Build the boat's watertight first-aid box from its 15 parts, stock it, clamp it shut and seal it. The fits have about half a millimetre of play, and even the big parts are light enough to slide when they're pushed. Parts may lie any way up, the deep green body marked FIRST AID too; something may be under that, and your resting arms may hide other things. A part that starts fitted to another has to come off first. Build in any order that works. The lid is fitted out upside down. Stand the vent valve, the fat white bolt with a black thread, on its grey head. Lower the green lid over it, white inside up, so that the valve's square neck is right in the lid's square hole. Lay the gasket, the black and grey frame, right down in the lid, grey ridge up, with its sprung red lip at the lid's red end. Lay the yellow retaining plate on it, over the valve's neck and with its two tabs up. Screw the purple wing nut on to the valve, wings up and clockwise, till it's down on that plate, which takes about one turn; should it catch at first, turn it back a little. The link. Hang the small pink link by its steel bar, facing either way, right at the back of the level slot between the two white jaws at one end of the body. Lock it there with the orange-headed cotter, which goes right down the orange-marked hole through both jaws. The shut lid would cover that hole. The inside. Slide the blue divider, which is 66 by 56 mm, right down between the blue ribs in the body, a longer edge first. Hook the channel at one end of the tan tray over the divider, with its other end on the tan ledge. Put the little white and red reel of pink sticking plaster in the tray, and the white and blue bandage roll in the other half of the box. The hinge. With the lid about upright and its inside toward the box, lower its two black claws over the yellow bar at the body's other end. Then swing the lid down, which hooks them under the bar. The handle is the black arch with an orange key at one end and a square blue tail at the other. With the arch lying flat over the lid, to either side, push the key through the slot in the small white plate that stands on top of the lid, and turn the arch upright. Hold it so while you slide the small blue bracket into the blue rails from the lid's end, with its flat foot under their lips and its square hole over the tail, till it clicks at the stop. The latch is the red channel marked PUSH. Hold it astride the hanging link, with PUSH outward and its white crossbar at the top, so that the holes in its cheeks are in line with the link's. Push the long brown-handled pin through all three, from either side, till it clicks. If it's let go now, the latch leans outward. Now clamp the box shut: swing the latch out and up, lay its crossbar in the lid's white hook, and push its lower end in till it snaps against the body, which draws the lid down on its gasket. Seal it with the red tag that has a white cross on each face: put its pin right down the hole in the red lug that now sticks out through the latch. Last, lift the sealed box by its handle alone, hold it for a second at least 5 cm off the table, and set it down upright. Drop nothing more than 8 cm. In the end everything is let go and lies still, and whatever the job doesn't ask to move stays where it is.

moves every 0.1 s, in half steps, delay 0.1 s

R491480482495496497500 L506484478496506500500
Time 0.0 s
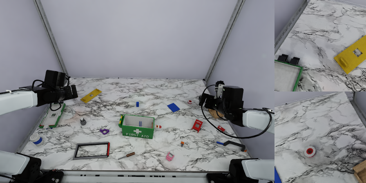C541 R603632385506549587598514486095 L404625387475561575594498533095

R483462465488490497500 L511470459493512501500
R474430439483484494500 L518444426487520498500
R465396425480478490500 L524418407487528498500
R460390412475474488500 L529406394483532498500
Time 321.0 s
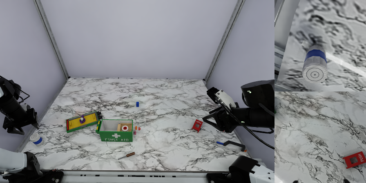C541 R573609335457570557579499561044 L381640338502600500587498549056

L495498493
L497496496
L499496497
hold
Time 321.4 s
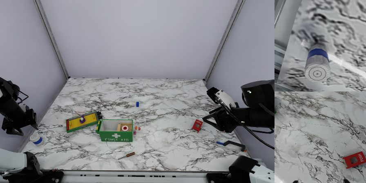C541 R573609335457570557579499561044 L380640337502600500586498550056

hold
hold
hold
L497518501
L494534504501498503500
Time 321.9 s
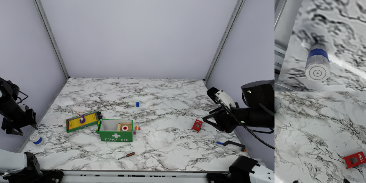C541 R573609335457570557579499561044 L380640337502600501587498550056

L493532505
L493530510
L491528514
L493524510
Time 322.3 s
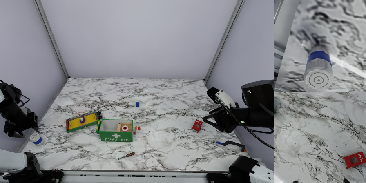C541 R573609335457570557579499561044 L381645336501600500587499550056

L496524509
L495522511
L496524509
L497524507498498499500
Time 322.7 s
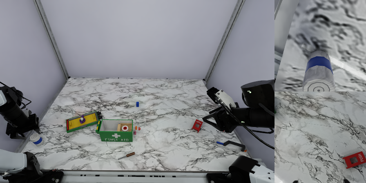C541 R573609335457570557579499561044 L380648336501600501587499550056

L497522505
L497522505
L499522502
L498516504
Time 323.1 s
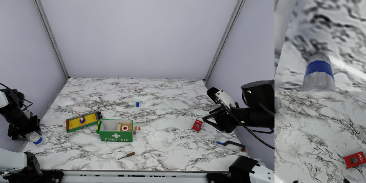C541 R573609335457570557579499561044 L381651336501600500587499550056

L497510505
L497506507
L497506505
L498506504
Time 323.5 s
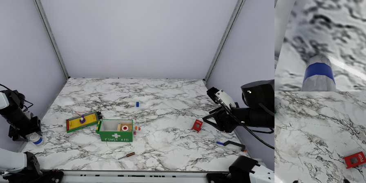C541 R573609335457570557579499561044 L380652336501600501587499550056

L498506504
L498504504
hold
hold
